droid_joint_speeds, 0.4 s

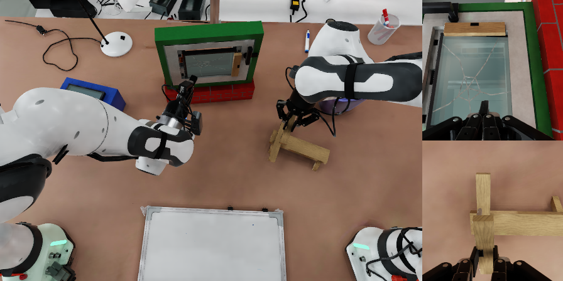R joints 36 7 -6 -133 19 127 37, 375 -255 145, -28 10 -95, -33 -94 0, 24. L joints -65 32 13 -127 145 110 -83, 531 65 181, 93 -36 2, 2 0 -100, 0. Camera 0 2 927, 38 0 -93, 1 -100 1

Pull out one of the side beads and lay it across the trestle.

[-0.09, 0.05, -0.07, -0.01, 0.02, -0.08, -0.15, 1.00, -0.05, 0.00, 0.04, 0.00, -0.01, 0.01, -0.02, 1.00]
